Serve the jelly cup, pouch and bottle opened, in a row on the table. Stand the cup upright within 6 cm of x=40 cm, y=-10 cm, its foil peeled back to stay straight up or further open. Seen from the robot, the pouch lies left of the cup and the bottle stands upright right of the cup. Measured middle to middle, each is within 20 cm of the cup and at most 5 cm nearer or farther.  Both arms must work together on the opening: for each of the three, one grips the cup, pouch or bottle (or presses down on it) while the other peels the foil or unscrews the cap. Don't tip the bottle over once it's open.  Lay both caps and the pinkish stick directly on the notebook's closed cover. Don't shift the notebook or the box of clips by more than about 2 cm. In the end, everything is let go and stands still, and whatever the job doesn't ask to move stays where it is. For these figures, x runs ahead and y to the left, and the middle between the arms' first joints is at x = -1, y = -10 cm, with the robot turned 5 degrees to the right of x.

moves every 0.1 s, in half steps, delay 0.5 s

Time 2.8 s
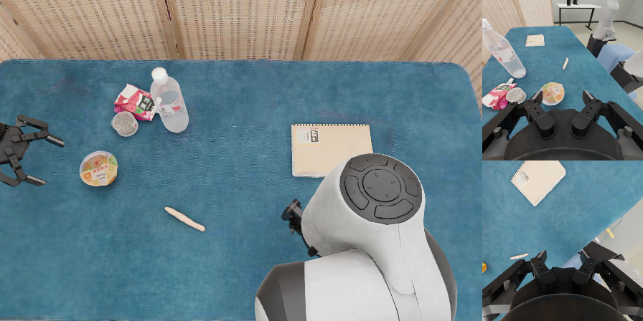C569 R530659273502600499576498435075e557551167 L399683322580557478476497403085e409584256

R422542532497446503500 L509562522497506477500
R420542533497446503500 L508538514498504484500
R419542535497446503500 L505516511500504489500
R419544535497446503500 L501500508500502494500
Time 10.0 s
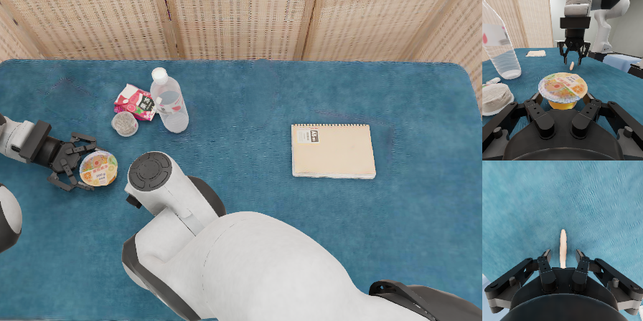C569 R466712296500600500549500587055e526574230 L416709325591531472471497404085e403610269

L503504497506500504500
L503504497506500504500
L503504497506500504500
L503502497506500504500
L503500497
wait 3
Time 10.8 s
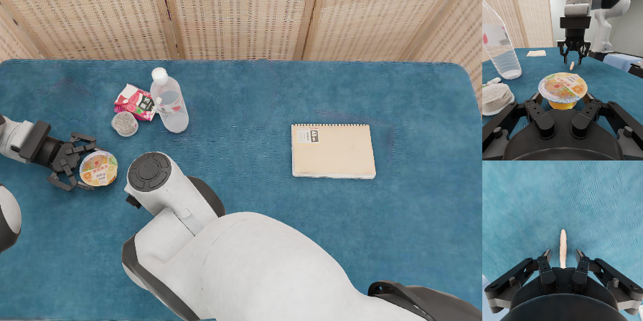C569 R466712296500600500550500587055e526574230 L416709325591532473472498404085e403609268

hold
hold
hold
hold
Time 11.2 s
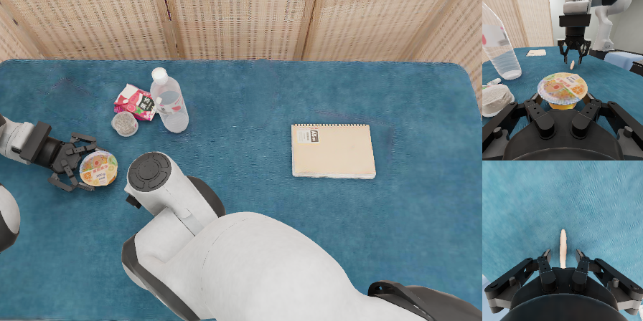C569 R466712296500600500550500587055e526574230 L416709325590533473472500404085e403607268

R500500500498498501460 L497502499500500500460
R500500500498498501460 L497502499500500500460
R500500500498498501460 L497502499498500501460
R500500500498498501460 L497502499498500501460
